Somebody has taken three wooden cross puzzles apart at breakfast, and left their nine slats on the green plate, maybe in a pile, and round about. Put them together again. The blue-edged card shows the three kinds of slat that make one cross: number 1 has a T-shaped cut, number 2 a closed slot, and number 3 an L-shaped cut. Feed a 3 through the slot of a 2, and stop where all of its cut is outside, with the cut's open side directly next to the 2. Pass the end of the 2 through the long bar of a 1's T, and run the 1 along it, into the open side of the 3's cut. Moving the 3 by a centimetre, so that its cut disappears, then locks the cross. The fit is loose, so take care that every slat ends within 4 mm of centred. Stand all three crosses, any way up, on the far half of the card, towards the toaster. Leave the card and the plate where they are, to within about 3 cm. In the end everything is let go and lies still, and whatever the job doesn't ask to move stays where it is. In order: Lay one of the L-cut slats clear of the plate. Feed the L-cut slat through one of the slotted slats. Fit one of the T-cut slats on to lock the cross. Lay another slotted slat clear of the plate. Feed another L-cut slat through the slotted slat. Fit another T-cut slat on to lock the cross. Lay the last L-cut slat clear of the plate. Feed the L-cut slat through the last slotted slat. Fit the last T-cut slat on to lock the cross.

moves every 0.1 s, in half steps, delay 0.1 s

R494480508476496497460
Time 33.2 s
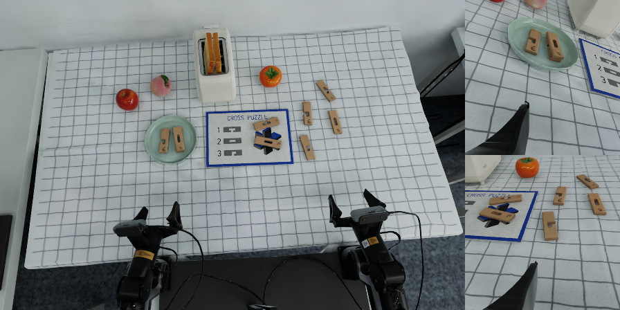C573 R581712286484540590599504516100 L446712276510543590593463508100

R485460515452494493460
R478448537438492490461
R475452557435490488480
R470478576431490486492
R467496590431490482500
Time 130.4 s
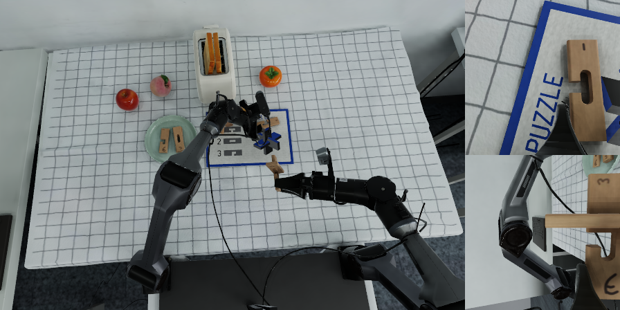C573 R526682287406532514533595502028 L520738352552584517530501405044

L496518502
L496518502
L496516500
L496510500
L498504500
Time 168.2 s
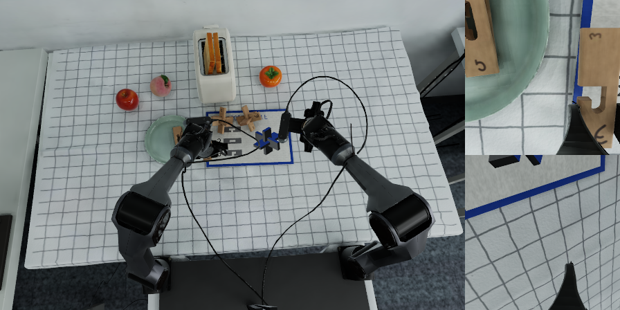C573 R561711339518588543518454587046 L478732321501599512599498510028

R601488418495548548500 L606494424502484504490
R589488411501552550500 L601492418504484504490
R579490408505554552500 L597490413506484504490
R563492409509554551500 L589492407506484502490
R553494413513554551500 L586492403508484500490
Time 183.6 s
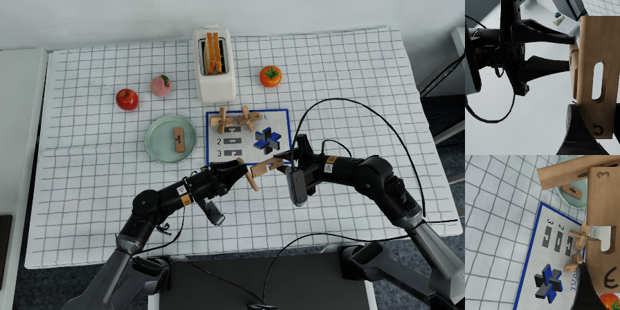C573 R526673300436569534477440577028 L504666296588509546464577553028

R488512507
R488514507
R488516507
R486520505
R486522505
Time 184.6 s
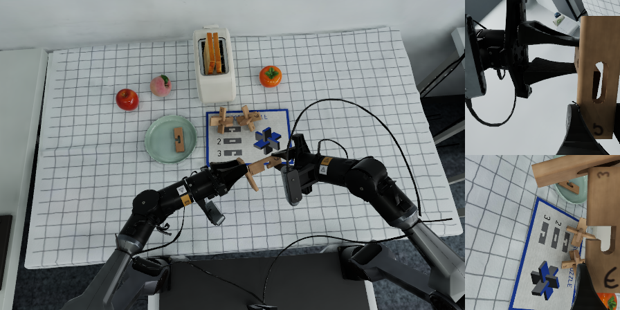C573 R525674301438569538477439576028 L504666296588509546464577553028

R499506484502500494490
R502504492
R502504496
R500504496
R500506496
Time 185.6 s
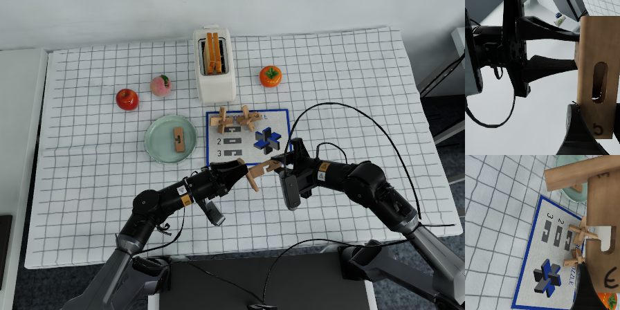C573 R525675299440570539476438575028 L504666295588509546465577553028

R496492504509492488490
R490484507515486477490
R483480509518480473490
R477482509513478475490
R476488505507484484490
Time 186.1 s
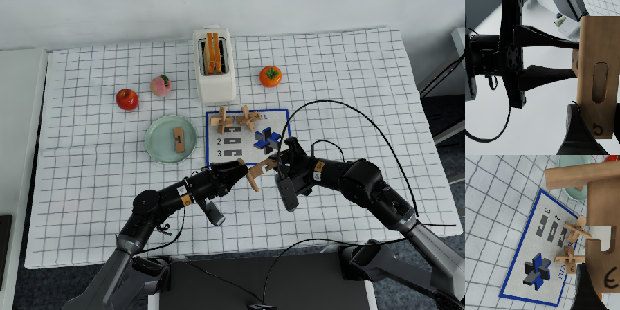C573 R523672299444573540464436567028 L504666295588509546465577553028

R478494501504490492490
R482496497
R482496497
R480498497500498498490
R478498497
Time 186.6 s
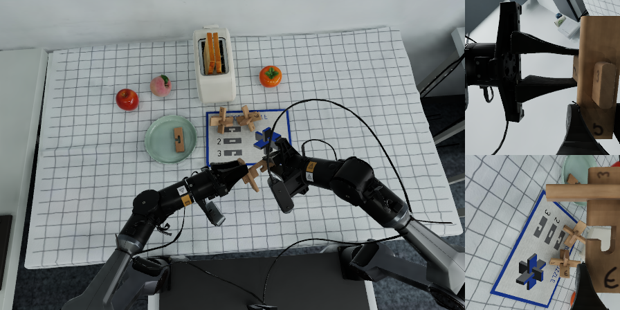C573 R519671298446575539456436563028 L504666295588509546465577553028

R484498499
R490498501
R494498506
R496498506
R496498506
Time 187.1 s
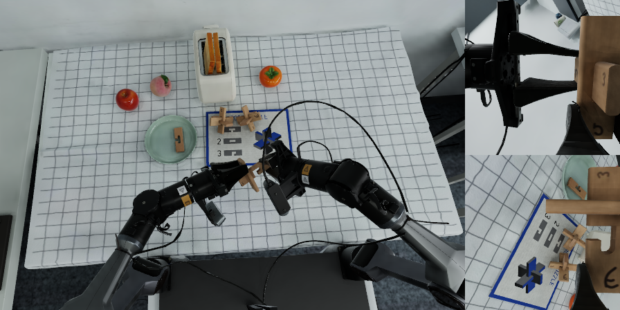C573 R518671297446575538455436562028 L504666295588509546465577553028

R496498506
R496498506
R498500504
hold
hold
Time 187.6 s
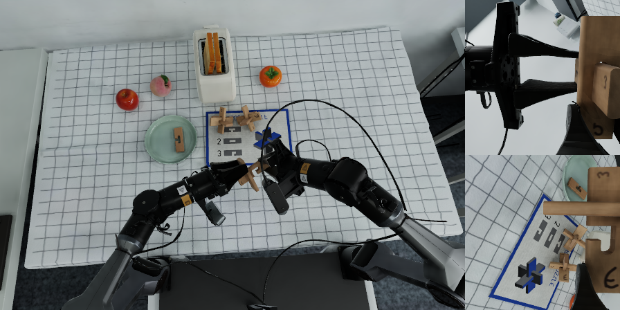C573 R517671298446575538455436563028 L504666295588509546464577553028

hold
L500500498500500500518
L500500498500500500518
L500500498500500500515
hold
hold
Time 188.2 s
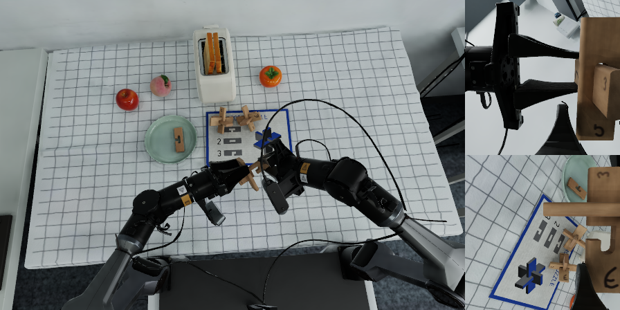C573 R517671298446575538455436563028 L504666295588509546464577553044

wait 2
L467496482
L434492464
L422484498488486491500
L428480536477476481500
R514526501490506493490 L435480582468462472500
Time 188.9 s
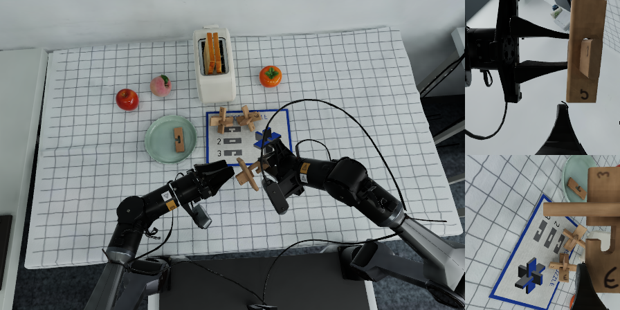C573 R517671298446575538455436563028 L494664295585508552464580548044

R528552500481510487490 L440478607466454466500
R540574494473516482490 L439480621462450464500
R549588489465518478490 L433490626460446462500
R549590481461522480490 L431502616458448460500
R552588475459524480490 L430506608460448460500
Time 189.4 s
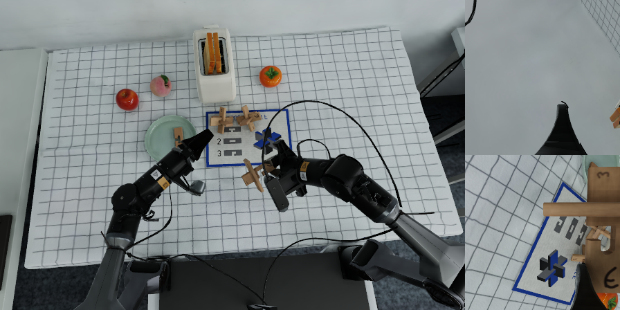C573 R522680298455583533456447573028 L481662316566507575473595514044

R550584467455526481490 L430516598460450458500
R550582461453528481490 L431522592460450458500
R547576457451532483490 L431532582460452458500
R543572452451536485490 L434536576460452458500
R537564450451538487490 L436544568460452456500
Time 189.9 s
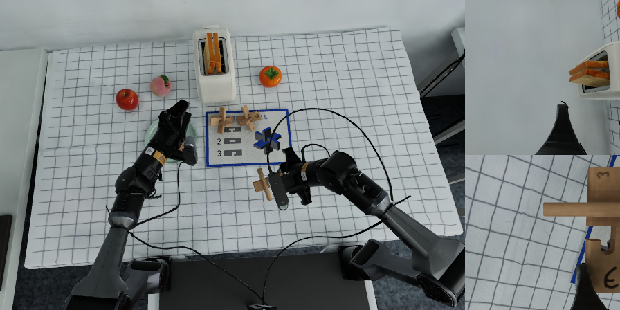C573 R531695293470594516468474591028 L466668335538516591502598481044

R531560448450540491490 L438550563460452456500
R525552447450540493490 L443556553460452456500
R519546447452542495490 L445560547460454456500
R509536448452542497490 L450566537462454456500
R503530448452544499490 L454570531462452458500
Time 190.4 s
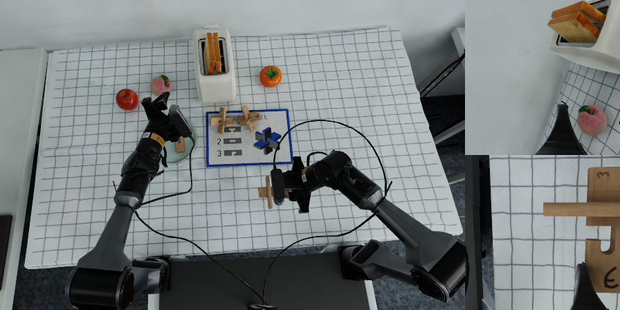C573 R535704286475597497495502600028 L453680345512536593540584462044

R497522448452544501490 L461574522460452458500
R491516447454542503490 L465576514460452458500
R483508451454542507490 L474578507460452458500
R479504453453542509490 L480580501460452460500
R472496456453542511490 L488582491460452462500
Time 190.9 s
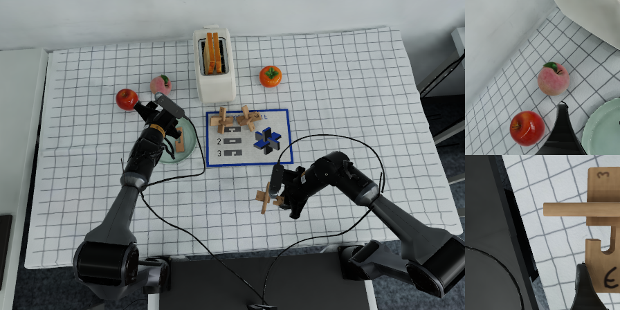C573 R533707279467592480525529592028 L444697347495560580574556463044

R470490460453542513490 L493582486460452462500
R466484468455542515490 L499580478460452464500
R464480472457540518490 L505578474458452464500
R461476482459540520490 L514576469458452466500
R459472490461542522490 L520574463456452465500
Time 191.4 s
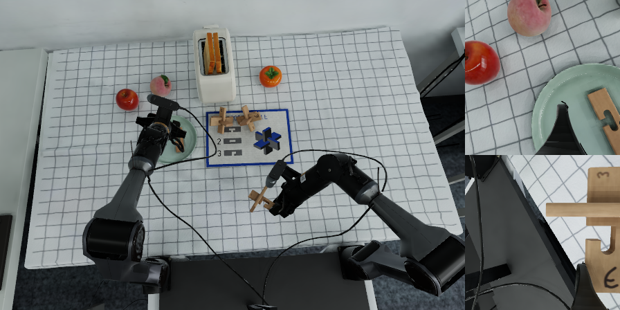C573 R526704274450581469545555570028 L443714342489583555595525482044

R458466502464544526490 L528570458456452467500
R457464512466544528490 L535568454454452467500
R461460524470544528490 L532564462463462476500
R464456532472544530490 L528560470471472482500
R472456542476546531490 L517538485484486491500
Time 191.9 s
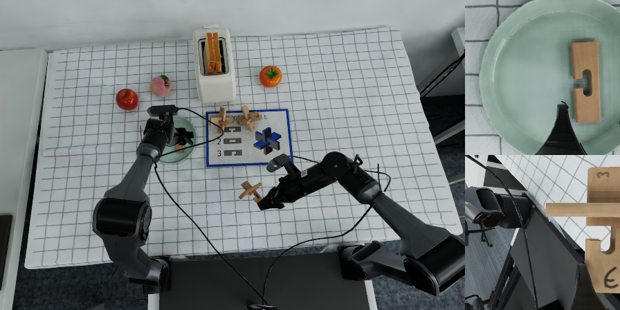C573 R517698277428564472551575541028 L448728333494597524599503511044

R477456549478548531490 L510518497494494496500
R488468533485532523490 L506502504
R495478516491516514490 L504498504
R500486500498504508490 L504498504
R500492492 L504498506
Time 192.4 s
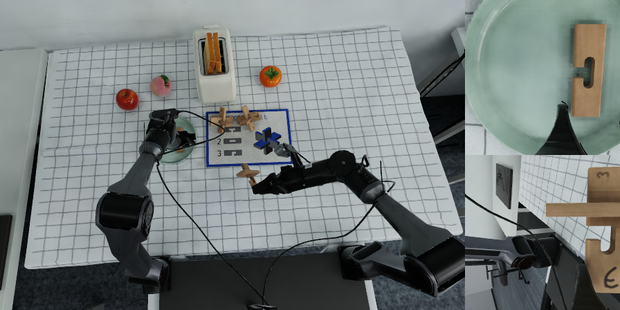C573 R513693285415551485548585520028 L449732331496598519599501516044

R500492492 L504498504
R500492492 L504500504
R500492494
R502496494
R502498494
